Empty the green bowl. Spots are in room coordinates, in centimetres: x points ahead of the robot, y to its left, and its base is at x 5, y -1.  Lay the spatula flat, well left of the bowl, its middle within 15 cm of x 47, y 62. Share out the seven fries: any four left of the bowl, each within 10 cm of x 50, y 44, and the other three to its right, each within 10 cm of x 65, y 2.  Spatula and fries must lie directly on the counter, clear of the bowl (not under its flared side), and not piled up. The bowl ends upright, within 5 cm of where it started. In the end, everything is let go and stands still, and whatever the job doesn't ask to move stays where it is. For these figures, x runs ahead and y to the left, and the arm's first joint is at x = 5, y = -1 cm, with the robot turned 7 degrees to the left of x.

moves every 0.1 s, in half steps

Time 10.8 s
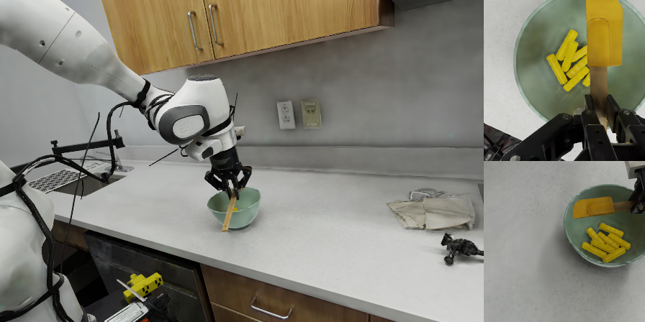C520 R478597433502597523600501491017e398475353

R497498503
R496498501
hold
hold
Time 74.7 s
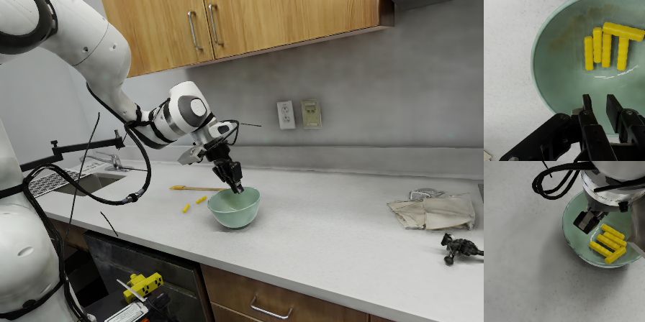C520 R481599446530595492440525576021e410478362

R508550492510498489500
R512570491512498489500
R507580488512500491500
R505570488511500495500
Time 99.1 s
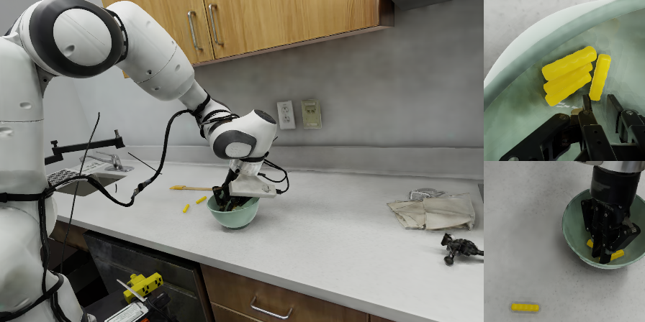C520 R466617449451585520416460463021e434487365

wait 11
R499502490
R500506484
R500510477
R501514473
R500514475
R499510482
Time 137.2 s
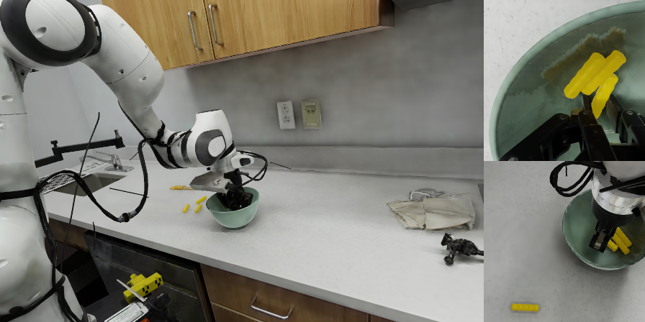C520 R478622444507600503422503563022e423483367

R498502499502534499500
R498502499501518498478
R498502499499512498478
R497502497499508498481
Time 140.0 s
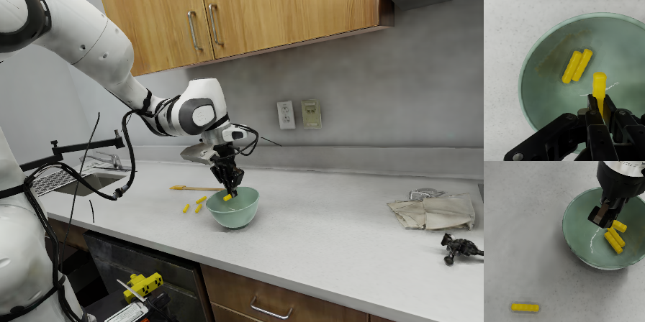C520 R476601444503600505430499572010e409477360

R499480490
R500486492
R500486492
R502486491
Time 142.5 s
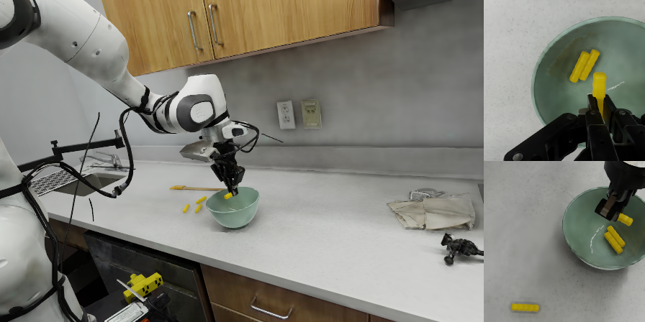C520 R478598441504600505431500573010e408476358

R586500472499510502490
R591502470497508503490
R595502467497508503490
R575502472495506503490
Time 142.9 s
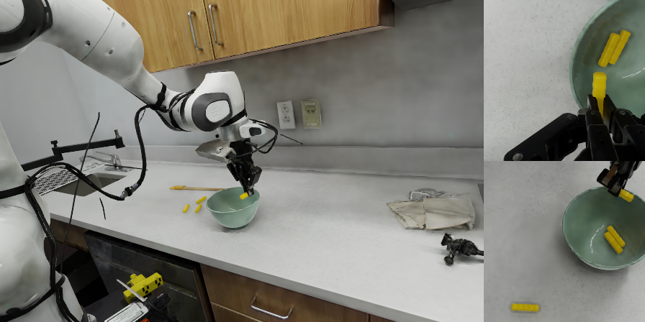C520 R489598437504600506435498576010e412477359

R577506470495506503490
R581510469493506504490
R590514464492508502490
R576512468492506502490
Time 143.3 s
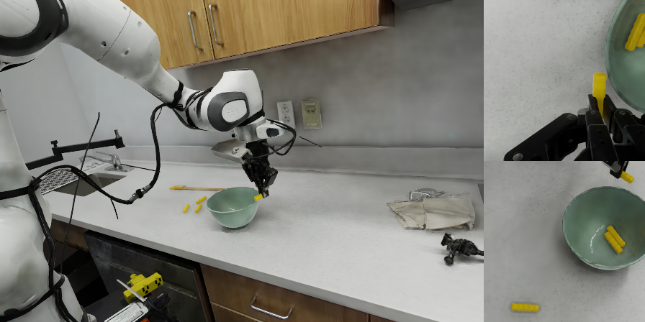C520 R499600433503600506440497580010e418479360

R578522465492508502490
R580530465490508503490
R587536461490510503490
R572532469490508503490
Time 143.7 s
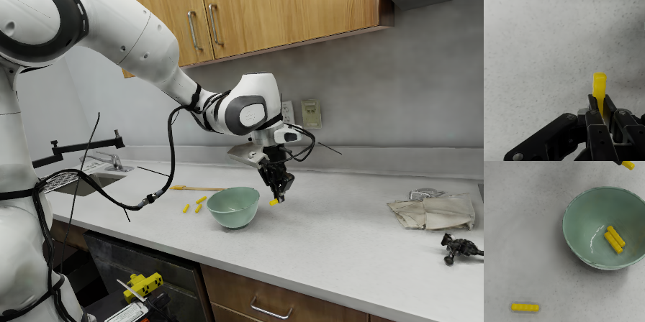C520 R511604428502600505445497583010e426482361

R572540469490508503490
R571548471490508503490
R571552469490510503490
R563546473492508500490
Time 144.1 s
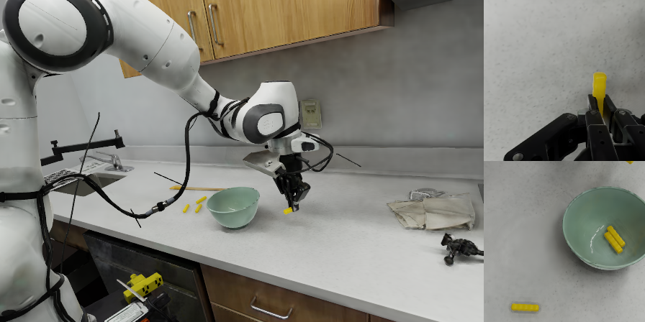C520 R518609425500600504448497585010e433486363

R547548482492506500490
R532544490493504498490
R523540494493502498490
R519536495493502496490
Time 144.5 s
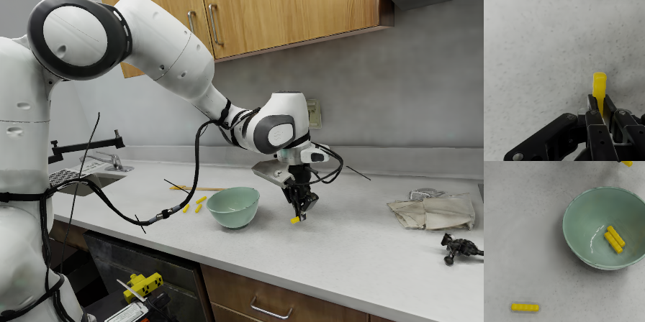C520 R522617423498600503450497586010e439490364

R519528495495502495490
R519520495495502495490
R517518494495502495490
R517516494495500495490
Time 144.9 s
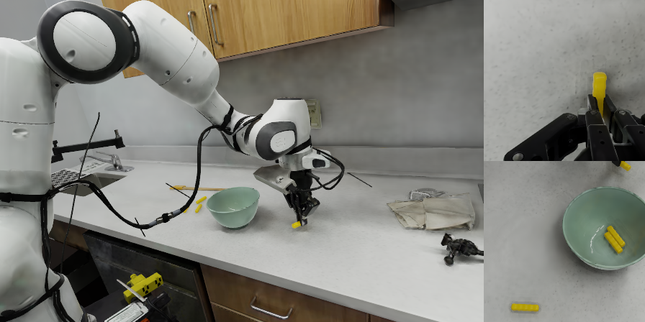C520 R523621423498600503450496587010e441491365

R515518494494500493490
R515520494492500494490
R514516492493502496490
R513510493493502496520
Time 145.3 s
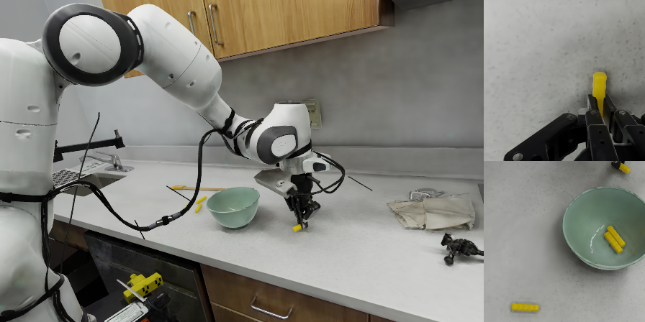C520 R523623423498600503450497586010e442492365

R515504494495502495520
R515500496495502495519
R515500496495502495511
R513500495495502495500
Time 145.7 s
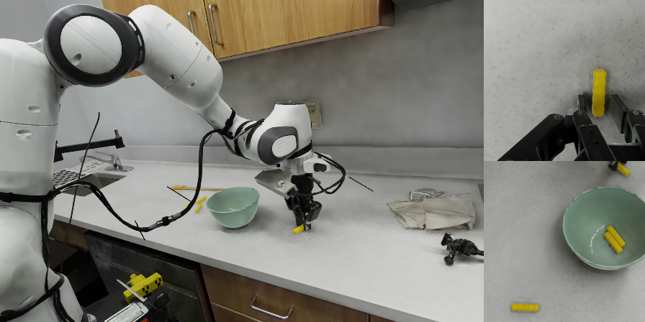C520 R524623423499600502450497587030e442492366

R511502495495502495500
R506502498
hold
hold
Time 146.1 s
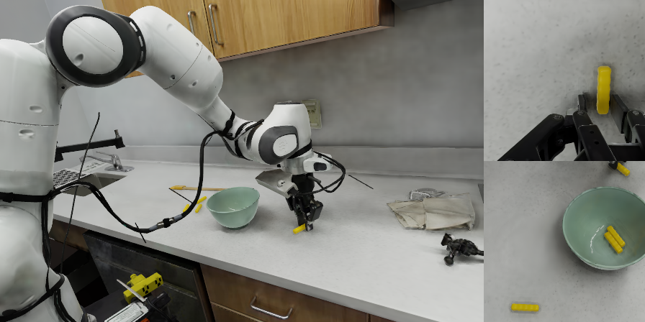C520 R525624422501600500451500587030e442493366

hold
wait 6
R500470500
R500442500499500498500
R483406505497504490500
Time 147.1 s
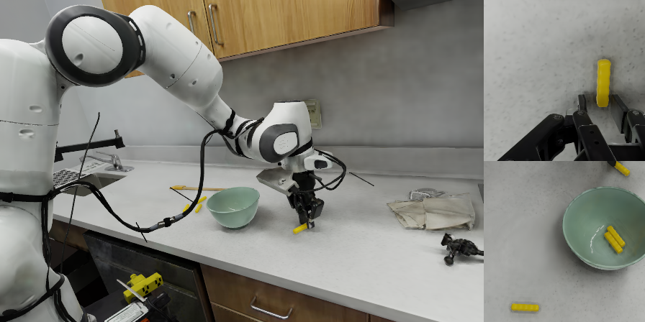C520 R526621423502600501451500587030e441492366

R459376509494510483500
R420372519491512480491
R384382522490514478491
R368412518491514480494
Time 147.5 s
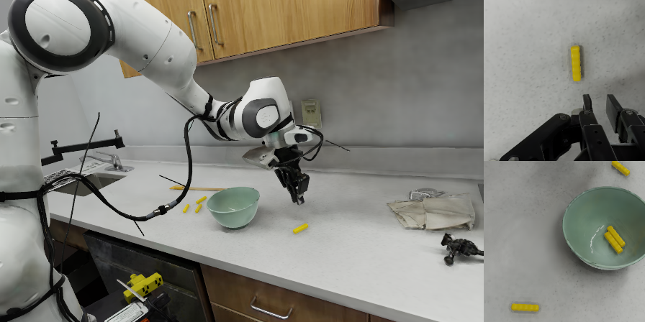C520 R523607429512599499455506589021e432486365

R368436509491514482500
R382456500492512484500
R390472500492512484500
R393484503494512483500
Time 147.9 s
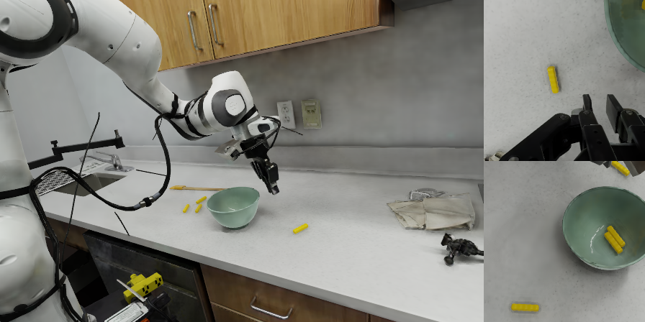C520 R507599435522597495461514591021e419480363

R396490506494512485500
R393494511494510485500
R402496511494510485500
R410496505494510485500
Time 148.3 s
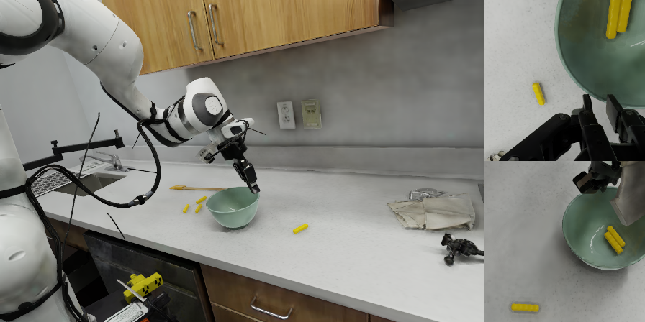C520 R492599441530595491468519593021e413478362

R425496497493508489500
R438496491494508491500
R451494486494506491500
R459494484494506493500
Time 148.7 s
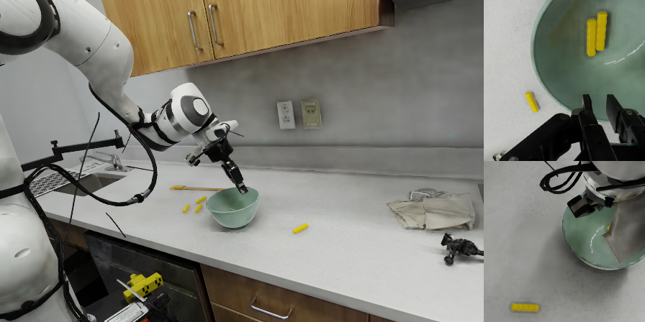C520 R484599444534593490471521594021e410478363

R462494483494504493500
R466494482495504495500
R468492481495504495500
R468492481493504496500
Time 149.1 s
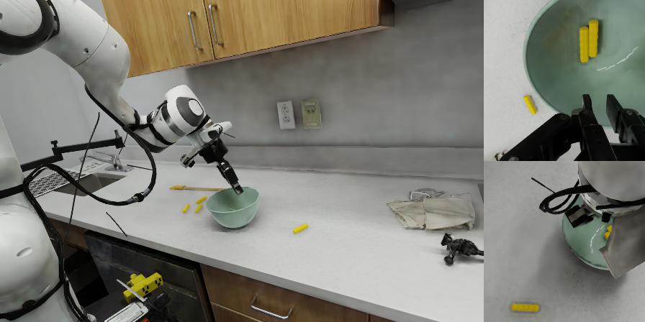C520 R481599445536593489473521594021e409478363

R468492481493504496500
R472492480493504496500
R478492479495502495500
R484492477495502497500
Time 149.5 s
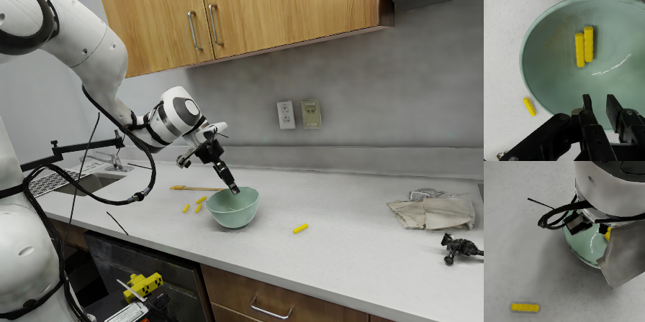C520 R479600446537592488474522594021e409478363

R487492474
R489492474
R489492474
R488492478
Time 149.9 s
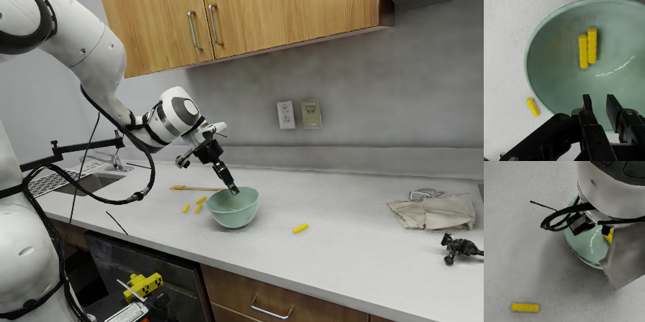C520 R478599445537592487475524594021e408477362

R490494484
R494496491
R497500497
hold
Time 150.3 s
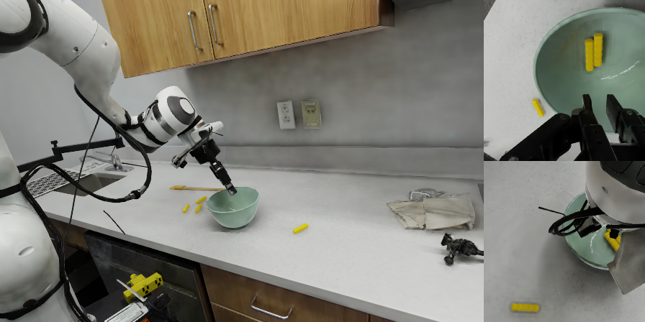C520 R477598443538591486475525594021e406477361

R502504501
R503504503
R503504503
R503504503
R501504504
R501504504
R500504506
R500504506
R500504506
R501502504
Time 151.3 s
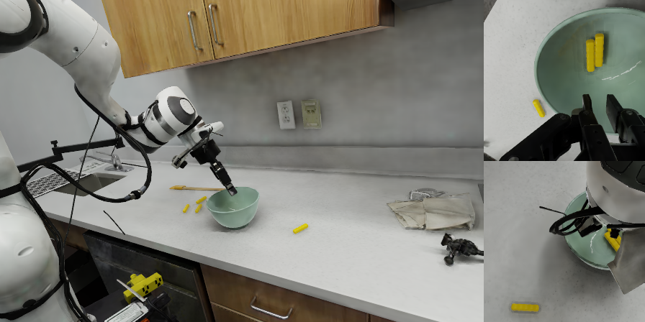C520 R477598443538591486475525594021e406477361

R501502504
R502500506
R502500506
R502500506
R501500504
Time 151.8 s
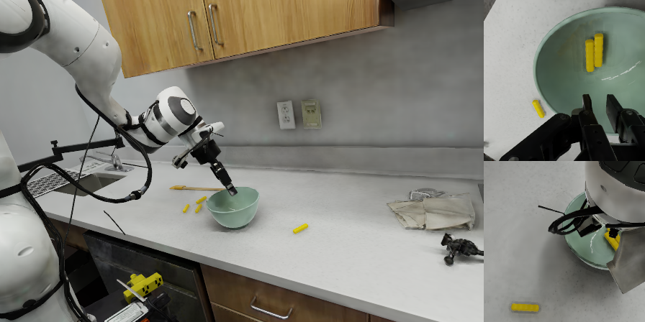C520 R477599443538591486475525594021e407477361

hold
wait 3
R510524497
R521550493
R528568489
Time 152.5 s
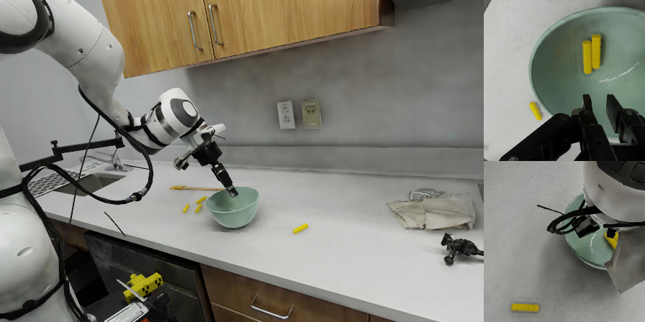C520 R477600443537592486475524594021e408477362

R534574487
R532566488
R528554489
R523540492
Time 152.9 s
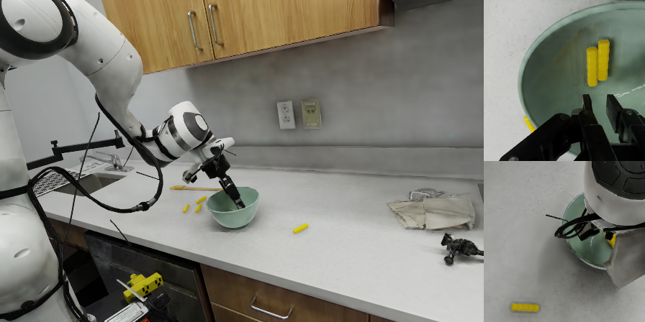C520 R481611441535593486475524594021e414480366

R521530494500498494500
R520522497500498494500
R518516497500498494500
R518514497500498494500
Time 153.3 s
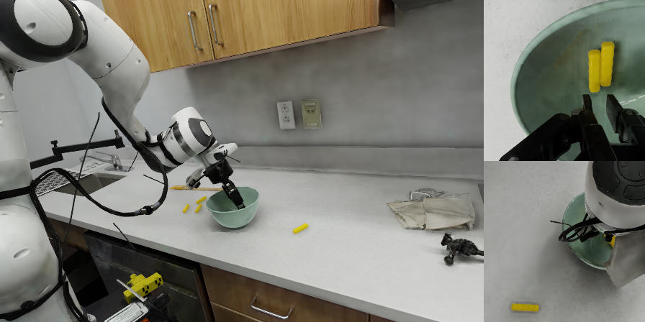C520 R482615441535593486474524594021e417481368

R518514497500500494500
R517516495
R517516495
R514512496
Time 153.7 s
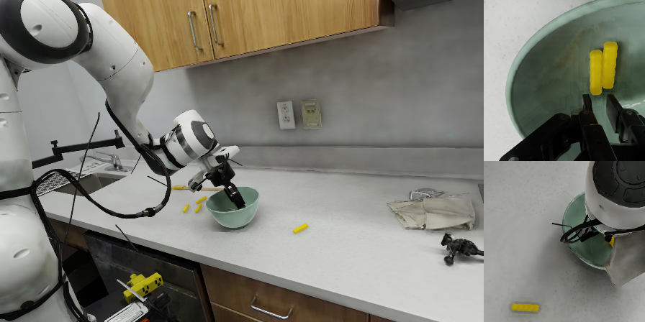C520 R483617441535592486474524594021e418482369

R512506499
R510502499
R510498499498498494500
R510498497498498494500
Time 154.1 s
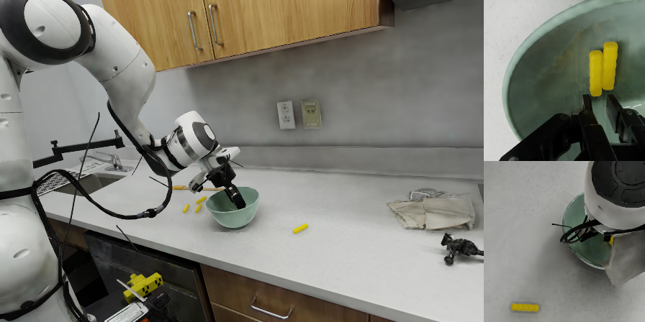C520 R484618441535593486475524594021e419482370

R510498497498498494500
R508500498
R504500499
hold
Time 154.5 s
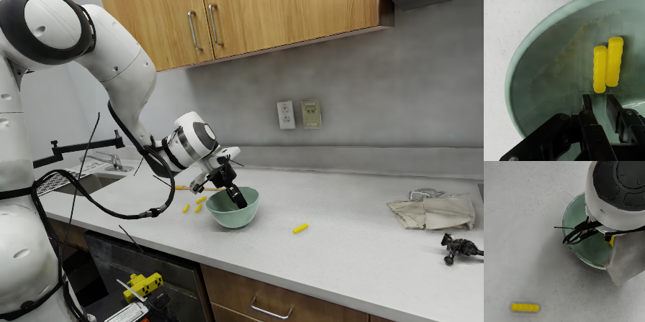C520 R485618440537592486474525593021e419482370

hold
hold
hold
hold
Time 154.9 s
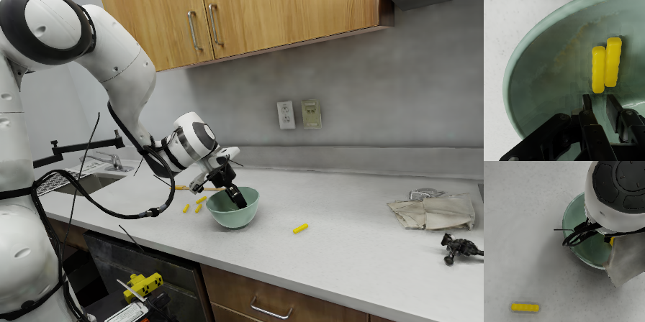C520 R485618441538592486474525593021e419482370

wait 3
R495504495
R489510490
R482514488498500507500
R478516485495500512500
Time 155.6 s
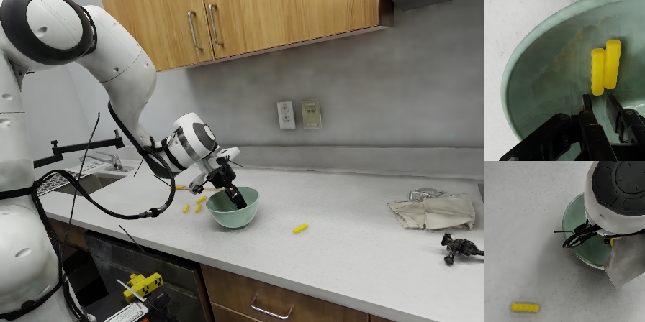C520 R485619440537592486474525593021e419482370

R473514484493500522500
R469512483489500530500
R473508484489498530500
R477504490488498532500
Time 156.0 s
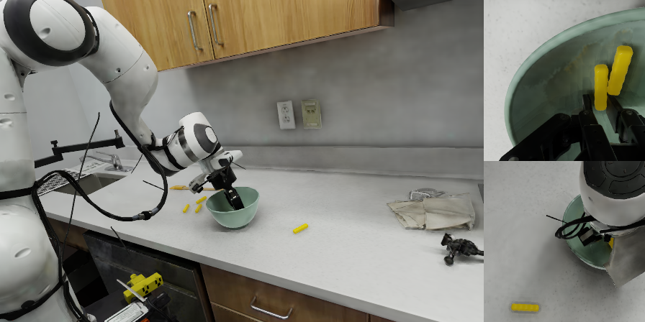C520 R481621439528594482473526593021e420483371

R477506491488498532500
R477508491488498534500
R483508496492496525500
R485506498494496518500
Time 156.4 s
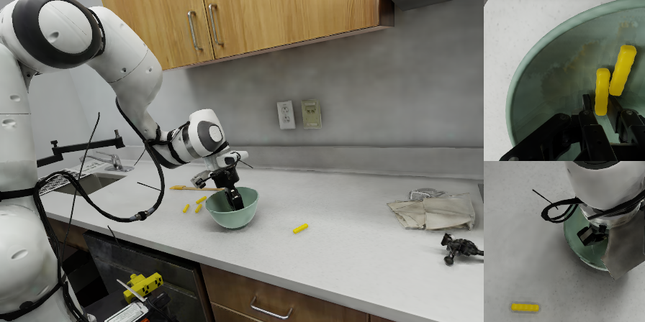C520 R480621438518596478470527592021e422484371

R487504497497496513500
R486504495499498511500
R486504495499498511500
R486504495499498511500
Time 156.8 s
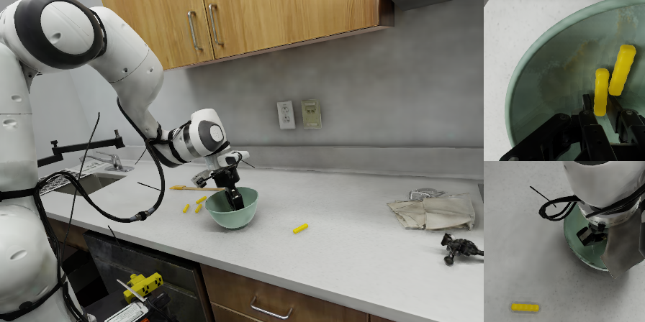C520 R479621438516596477469526591021e422484372

R489504497498498509500
R493504498
R496502499
R498502499
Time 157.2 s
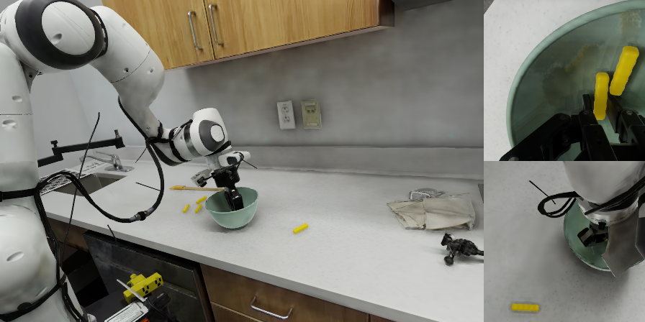C520 R478621438513596477468526591021e423484371

R498502499
hold
hold
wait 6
R498502499500500500478
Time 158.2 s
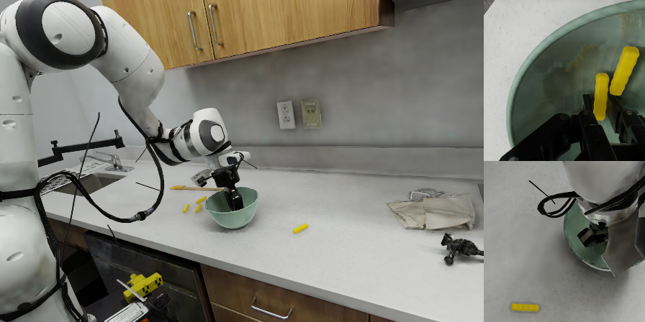C520 R478621438513596477468526591020e423484371

R498502499500500500478
R499502498500500500481
R501500498500502500489
R501500498500502500489
R501500498500502500489
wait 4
R497478505504500501490
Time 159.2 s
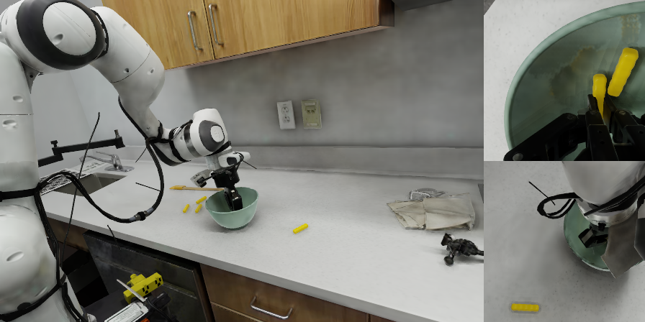C520 R478622438512597477468526591010e423484371

R495456512507500502490
R491420521517500504490
R492384527526498506490
R495356530536498505490
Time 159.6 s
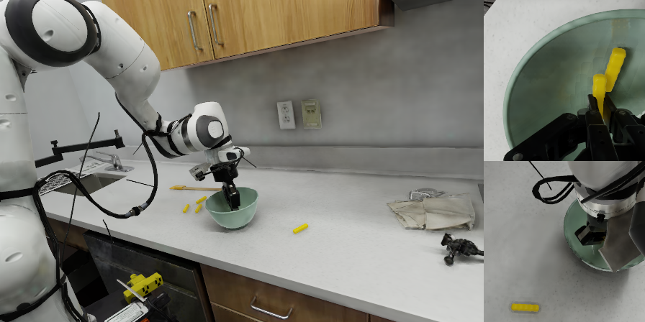C520 R476616441506599484468517593010e420482369

R494346526541498506490
R496382509531496500490
R497424497518496497490
R497460488509496494490
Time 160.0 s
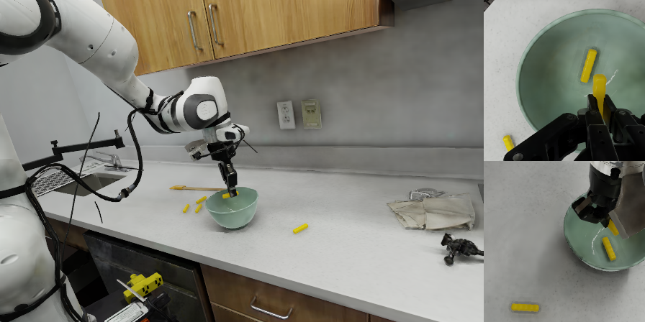C520 R476601445503600498468503595010e412478362

R496480491505498495490
R498486494505498495490
R501482496505498495490
R503482497505498495490
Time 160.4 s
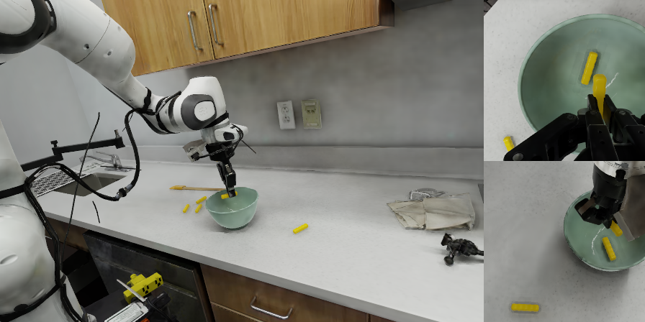C520 R475600444503600499467502595010e410477361

R503482497
R501488498
R499496498
hold
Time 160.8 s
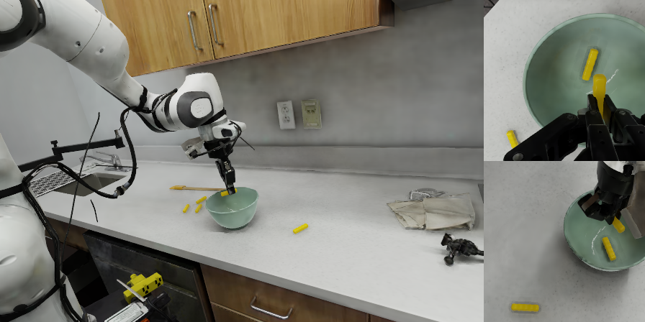C520 R475598444505600500467502594010e408477359

R501504502
R501504502
R503504503
R503502503
R503502503
R501502504
R501502504
R501502504
R501502504
R501502504
R501502504
R501502504
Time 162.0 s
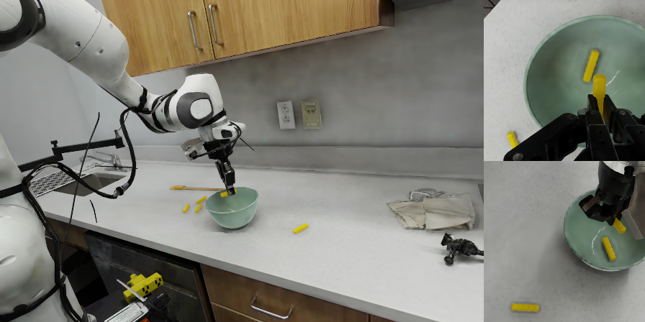C520 R475598443505600500467502594010e408477359

R503500505
R503500505
R503498503
hold
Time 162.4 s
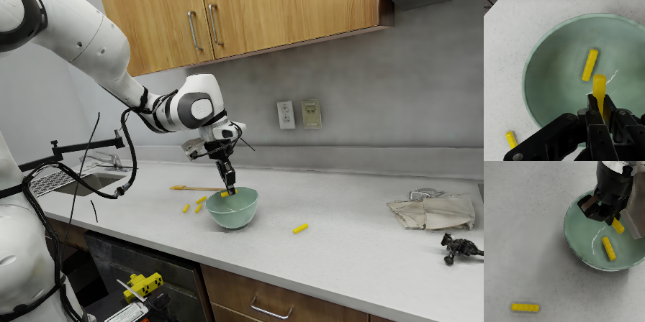C520 R475598444505600500467501594010e408477360

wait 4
R529498492498502501490
R557496487499504502490
R560498484
R577498478497504503490
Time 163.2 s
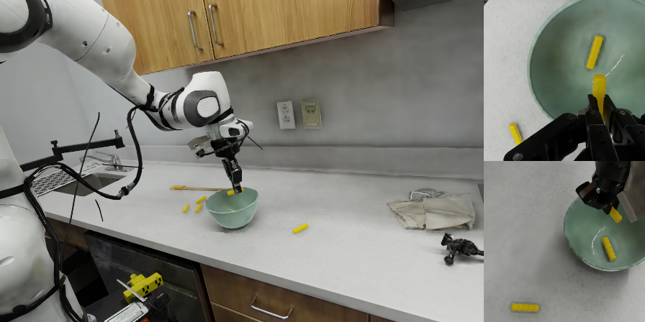C520 R481598443505600501468500595010e411477360

R583498476497506505490
R589496477497506505490
R595502477497506505490
R596508479495506505490
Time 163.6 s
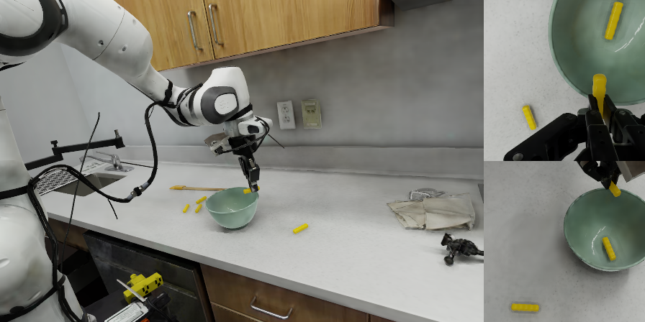C520 R494597440503600501472500596010e417479362

R594514480495506505490
R589532483495506505490
R584546482495506505490
R580556483495506505490
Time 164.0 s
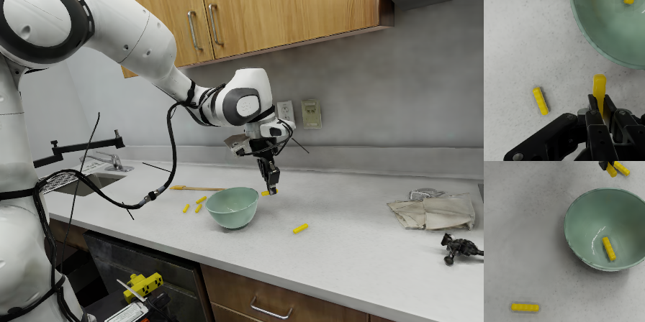C520 R507601437501600502475499597010e426483364

R570570484495506503490
R559574489496504501490
R549570491496504499490
R540556496
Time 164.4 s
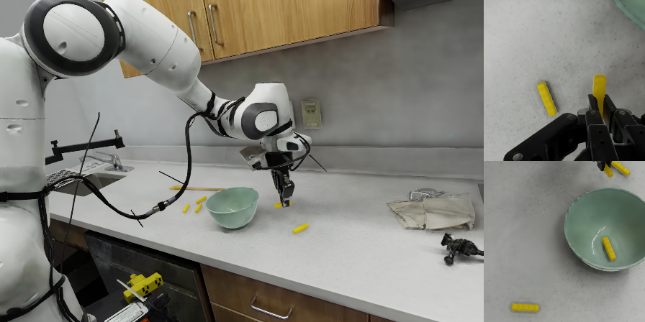C520 R514612435498600501478498598010e434488368

R528546497
R520538499
R515532496
R514528496
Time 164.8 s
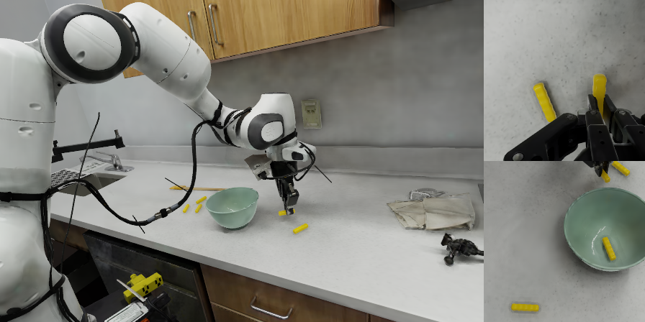C520 R516618435497600501479498598010e438491369

R511522495
R511514495
R511512495
R511514495497500495490
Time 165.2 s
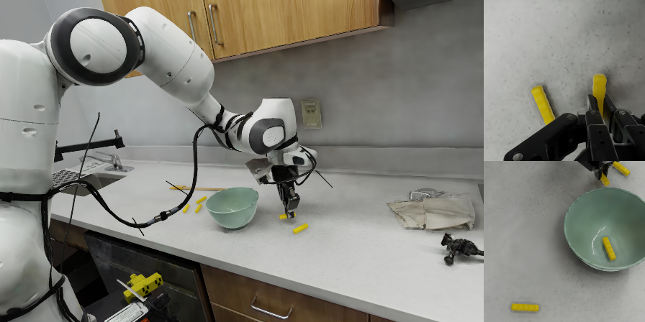C520 R516621435497600501478498598010e440492370

R511516495497500495490
R509518496497500495490
R509512496497500495520
R509508496497500495520
